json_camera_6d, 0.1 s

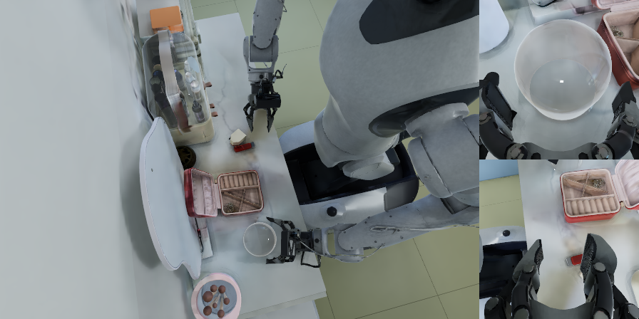R 65 -96 889, 1 98 21, -100 1 -1, 50. L 82 255 877, -94 8 34, 4 -94 33, 120. Camera 961, 0 -33 -94
{"right": {"position": [0.065, -0.096, 0.889], "rotation": [0.013, 0.214, -0.977, -1.000, 0.013, -0.011], "gripper": 0.050}, "left": {"position": [0.082, 0.255, 0.877], "rotation": [-0.345, -0.321, -0.882, 0.043, -0.944, 0.327], "gripper": 0.120}}

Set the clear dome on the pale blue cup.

{"right": {"position": [0.065, -0.096, 0.889], "rotation": [0.012, 0.215, -0.977, -1.000, 0.012, -0.009], "gripper": 0.050}, "left": {"position": [0.062, 0.256, 0.884], "rotation": [-0.342, -0.320, -0.884, 0.040, -0.944, 0.326], "gripper": 0.117}}
